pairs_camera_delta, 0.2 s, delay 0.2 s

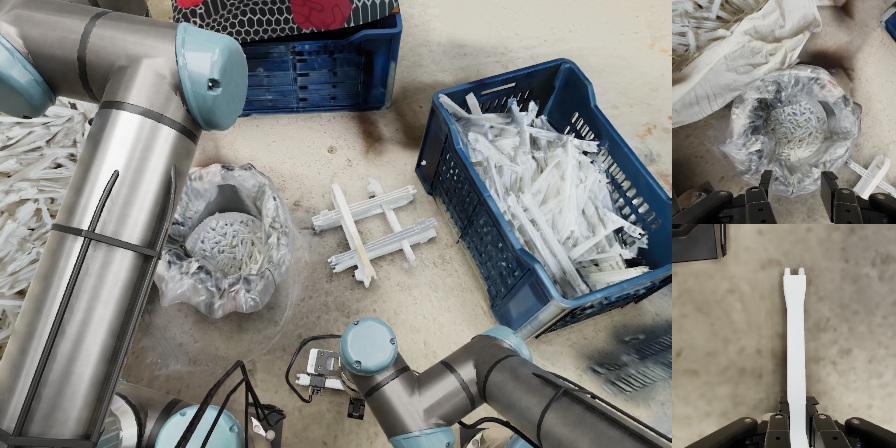R 43 305 907, 1 47 88, 17 -87 47, 15. L -228 -110 683, 1 47 88, 61 -70 37, 44. Camera 963, 0 -47 -88

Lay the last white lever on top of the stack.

R: position x=+5 y=-29 z=-15 rotation rx=+0.1 ry=-0.1 rz=+0.1 grip=-15 | L: position x=+0 y=+0 z=+0 grip=-1
